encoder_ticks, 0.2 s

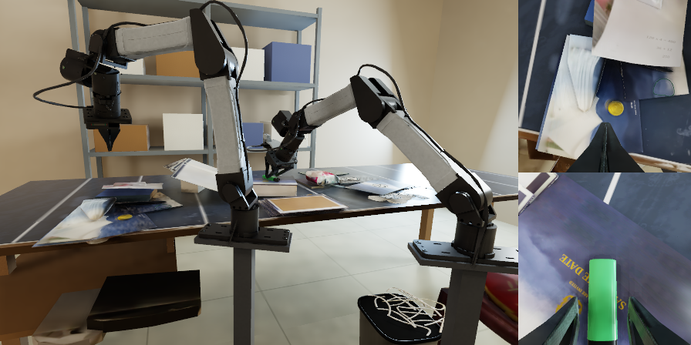R joints 47 140 119 -31 0 -1, 419 228 76, 42 46 -78, 75 -67 1, 41. L joints 88 98 93 -68 17 44, 62 605 200, 30 27 -91, 67 -74 0, 0. Camera -602 85 275, 97 18 -19, 19 -98 1
2588,3636,3397,1698,2051,2037,41,3050,3169,3109,1278,2241,2543,0

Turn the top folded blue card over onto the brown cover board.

2630,3549,3298,1765,2110,1976,42,3064,3172,3098,1280,2244,2548,0
